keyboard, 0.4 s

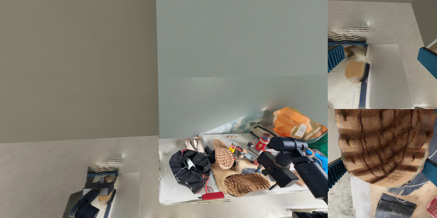R 605 716 348, -5 100 -1, -13 0 99, 92. L -414 894 426, 0 68 74, 100 -3 2, 91. Base. Camera 758, 0 53 85, 100 0 0

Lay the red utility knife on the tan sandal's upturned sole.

R> a5 r48 s2 x22
